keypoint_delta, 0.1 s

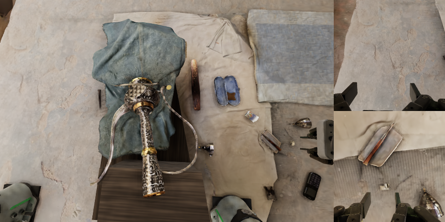R 562 609 -16, 0 100 1, 18 -1 98, 44. L -721 303 82, 3 89 46, 100 -1 -4, 88. Camera 685, -2 98 20, 100 2 0

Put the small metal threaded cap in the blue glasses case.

R504507500502500496502499505
